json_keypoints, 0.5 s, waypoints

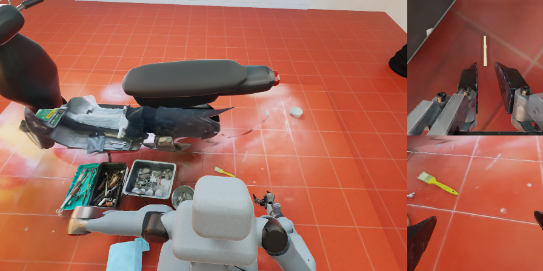R 303 -334 233, 78 22 -58, 27 -96 0, 101. L 150 406 63, 37 -27 -89, -78 -62 -14, 19. Camera -81 41 1512, 54 4 -84, 7 -100 1
{"right": {"points": [209.4, -359.6, 302.5, 287.2, -275.0, 232.7, 319.5, -392.0, 232.4]}, "left": {"points": [105.6, 438.6, 169.5, 134.9, 394.3, 60.1, 165.3, 418.4, 65.5]}}

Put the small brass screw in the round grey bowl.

{"left": {"points": [119.4, 424.5, 119.5, 148.9, 380.9, 9.9, 178.8, 404.7, 15.3]}}
